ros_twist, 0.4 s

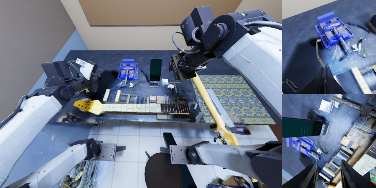R 324 -132 254, 37 16 -91, -85 -33 -41, 37. L 351 248 186, 78 -26 -56, -38 -92 -9, 2. Camera 35 0 570, 49 3 -87, 3 -100 -2

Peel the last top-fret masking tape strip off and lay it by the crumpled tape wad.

right_twist: {linear: {x: 0.001, y: 0.001, z: 0.000}, angular: {x: 0.01, y: 0.01, z: 0.01}}
right_gripper: {position: 0.038}
left_twist: {linear: {x: 0.007, y: 0.115, z: -0.028}, angular: {x: -0.05, y: 0.27, z: 0.36}}
left_gripper: {position: 0.000}
